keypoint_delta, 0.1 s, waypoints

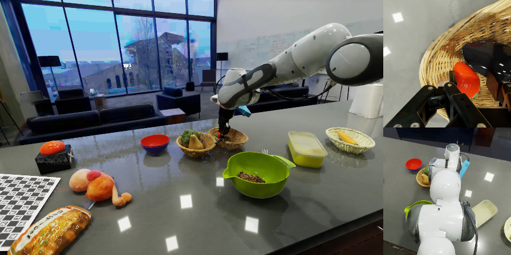R 142 377 902, -14 96 23, 7 24 -97, 45. Camera 416, -1 35 94, 100 4 0

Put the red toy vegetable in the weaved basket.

R493509507498498501497498510
